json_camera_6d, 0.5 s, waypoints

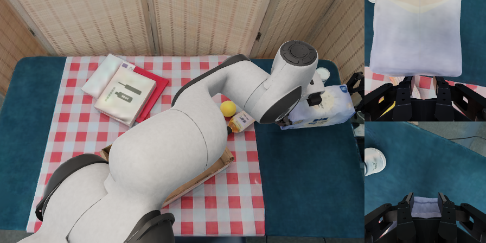R 548 -59 789, -15 43 89, 30 88 -37, 40. L 303 -22 770, 23 35 91, 16 91 -39, 32. Camera 869, -1 -40 -92
{"right": {"position": [0.548, -0.059, 0.789], "rotation": [0.942, -0.211, 0.260, 0.299, 0.879, -0.372], "gripper": 0.040}, "left": {"position": [0.303, -0.022, 0.770], "rotation": [0.960, -0.234, -0.152, 0.160, 0.908, -0.387], "gripper": 0.032}}

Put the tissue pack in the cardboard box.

{"right": {"position": [0.466, -0.049, 0.757], "rotation": [0.919, -0.260, 0.297, 0.363, 0.851, -0.379], "gripper": 0.040}, "left": {"position": [0.242, 0.000, 0.725], "rotation": [0.934, -0.327, -0.143, 0.250, 0.885, -0.392], "gripper": 0.032}}
